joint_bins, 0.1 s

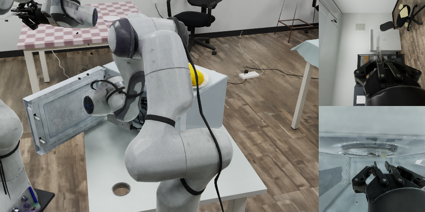R joints 30 40 11 -110 -106 116 144, 630 33 86, 86 -37 -36, 39 92 -2, 37. L joints -28 -5 25 -126 89 86 147, 497 525 478, -2 100 -1, 0 -1 -100, 9. Camera -612 -411 852, 82 25 -52, 30 -95 0

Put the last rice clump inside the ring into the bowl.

127 129 128 129 128 131 127 107 128 128 128 128 128 128 128 0
